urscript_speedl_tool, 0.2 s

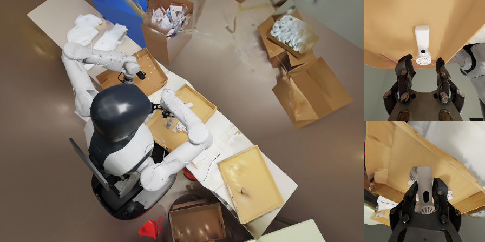R -106 1303 442, -13 99 -6, 12 8 99, 37. L -384 1331 643, -30 93 -20, 56 0 -83, 55. Camera 1423, 0 96 29, 100 0 0

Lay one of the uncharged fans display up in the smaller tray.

speedl(in_tool([-0.053, -0.039, -0.120, -0.02, -0.01, 0.01]), a=5) # right
rq_move(220) # right
speedl(in_tool([-0.008, 0.041, -0.088, 0.00, 0.01, 0.00]), a=5) # left
rq_move(137) # left
